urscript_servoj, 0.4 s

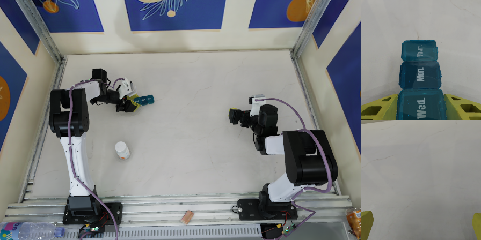R joints 1 89 22 39 -11 6, 381 -271 68, 87 20 -46, 13 -98 -17, 93. L joints 2 132 89 -33 55 73, 463 177 24, 16 -80 -57, -98 -20 2, 40. Camera -178 -11 956, 50 0 -86, -2 -100 -2
servoj([0.0178, 1.5535, 0.3844, 0.6870, -0.1886, 0.1071]) # right
rq_move(0) # right
servoj([0.0262, 2.3066, 1.5570, -0.5723, 0.9519, 1.2654]) # left
rq_move(146) # left

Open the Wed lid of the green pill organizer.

servoj([0.0288, 1.5498, 0.3942, 0.6650, -0.2368, 0.0668]) # right
servoj([0.0224, 2.2797, 1.5546, -0.5941, 0.9601, 1.2616]) # left
rq_move(158) # left
